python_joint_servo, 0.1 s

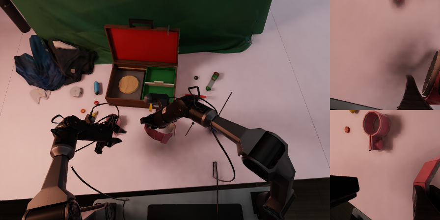R joints 45 116 -91 31 46 15, 300 113 117, 7 56 -82, 19 -82 -54, 9. L joints 11 81 -50 -35 63 -27, 262 222 132, 15 -50 -85, 75 -50 43, 31. Camera -2 56 903, 42 -1 -91, -7 -100 -2
right.servo_j([0.786, 2.025, -1.592, 0.549, 0.800, 0.269])
right.gripper.move(0.009)
left.servo_j([0.190, 1.419, -0.873, -0.605, 1.101, -0.465])
left.gripper.move(0.031)

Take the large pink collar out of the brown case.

right.servo_j([0.863, 2.000, -1.521, 0.392, 0.686, 0.219])
right.gripper.move(0.002)
left.servo_j([0.190, 1.414, -0.876, -0.612, 1.112, -0.475])
left.gripper.move(0.032)
